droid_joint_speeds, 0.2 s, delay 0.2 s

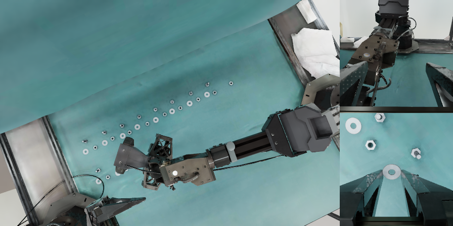R joints -7 57 -53 -9 75 37, 99 150 55, 18 18 -97, 75 -66 2, 19. L joints 1 -57 69 -2 -15 1, 8 183 307, 3 -100 3, -100 -3 0, 62. Camera 136 75 760, 10 -5 -99, -42 -91 0

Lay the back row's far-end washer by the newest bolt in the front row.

[0.00, 0.07, 0.13, -0.01, -0.20, 0.04, 1.00, 0.00, 0.00, 0.00, 0.00, 0.00, 0.00, 0.00]
